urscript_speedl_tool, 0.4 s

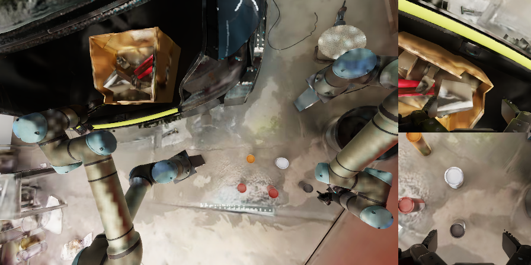R 402 1037 -211, -9 99 9, 79 2 61, 87. L -644 584 175, -25 88 40, -87 -2 -50, 87. Camera 1444, -27 96 9, 96 27 0

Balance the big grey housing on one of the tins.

speedl(in_tool([-0.057, 0.310, -0.130, 0.51, 0.60, -1.77]), a=5) # right
rq_move(0) # right
speedl(in_tool([0.000, 0.000, 0.000, 0.00, 0.00, 0.00]), a=5) # left
rq_move(0) # left
